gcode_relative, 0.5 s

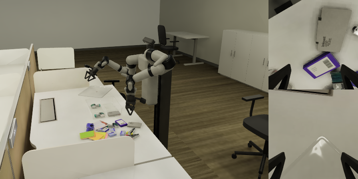R 502 -406 167, 72 13 -68, 17 -99 -1, 89. L 287 272 98, 1 -1 -100, 40 92 -1, 77. Base. Camera 770 1770 845, -30 -89 -34, -95 32 0

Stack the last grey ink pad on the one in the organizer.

T2 G91 G1 X-19.7 Y43.6 Z-3.2 A1.1 B0.6 C-3.6 S77.6
M100 (base) 0.0 0.0 0.2
